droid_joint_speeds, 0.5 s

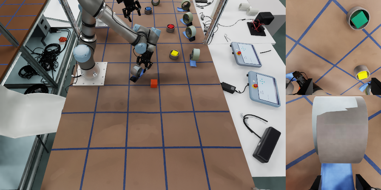R joints 90 -71 117 -112 -122 131, 412 -385 60, -36 -52 -78, -82 57 0, 54. L joints -128 -89 -108 -48 91 -170, 374 -82 300, 34 -24 -91, 73 68 9, 88. Camera 430 -1154 989, -1 50 -86, 100 0 -1

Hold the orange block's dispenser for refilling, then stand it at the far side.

[0.03, -0.04, -0.01, 0.06, 0.01, 0.03, 0.85, 0.00, 0.00, 0.00, 0.00, 0.00, 0.00, 0.00]
